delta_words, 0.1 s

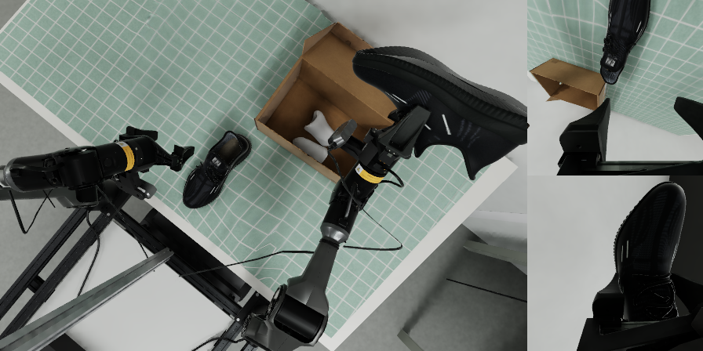R 246 428 139, 30 -71 63, -48 -69 -54, 83. L -213 639 114, 40 85 34, -89 26 38, 99. Camera 861, 0 100 6, 100 0 0

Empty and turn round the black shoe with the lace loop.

R left 3 up 14 near 9 tipaway 1 tipright 1 close 40 L left 1 down 1 tipaway 0 open 1
